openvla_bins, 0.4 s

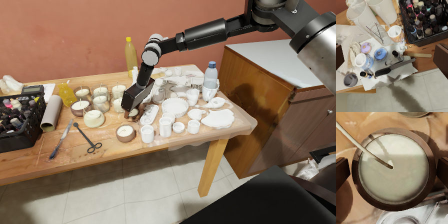R -160 -5 715, -36 58 73, 46 -57 68, 74. L -608 -25 183, -35 5 93, 91 24 33, 74. Base. Head -27 40. Camera 505, 0 -76 -64

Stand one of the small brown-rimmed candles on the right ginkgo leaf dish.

128 128 128 128 129 129 118 128 128 128 128 128 128 255 128 128 128 128 128
